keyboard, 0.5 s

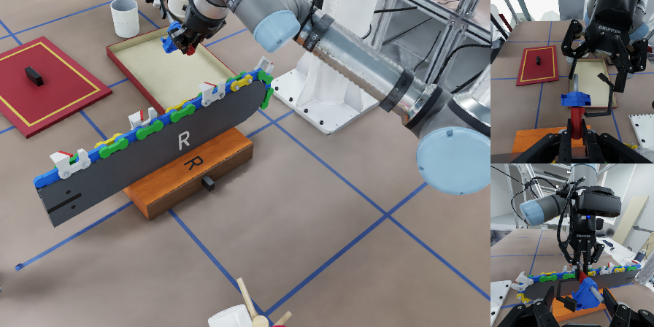R -100 594 964, 32 43 -84, -90 -12 -41, 87. L -86 624 891, -31 87 40, 79 0 61, 20. Camera 904, 5 75 66, 100 -7 0

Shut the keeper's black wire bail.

R> a8 r5 w6 i3 q8 l3 x21 L> x20
